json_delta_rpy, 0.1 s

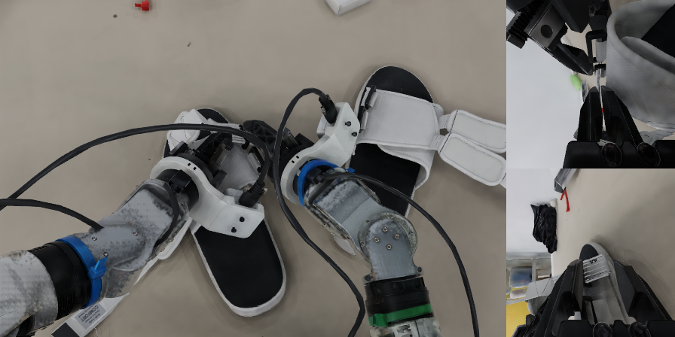R 431 -5 45, 77 46 -44, -22 -46 -86, 36. L 416 34 69, 76 -46 -46, -24 46 -86, 2. Camera 83 28 661, 45 -4 -89, -8 -100 0

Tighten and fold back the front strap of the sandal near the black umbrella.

{"right": {"position": {"x": 0.5, "y": 0.4, "z": -0.2}, "rotation": {"roll": 0.1, "pitch": 0.0, "yaw": -0.1}, "grip": 0.26}, "left": {"position": {"x": 0.2, "y": 0.6, "z": -0.2}, "rotation": {"roll": 0.1, "pitch": 0.0, "yaw": 0.1}, "grip": 0.00}}
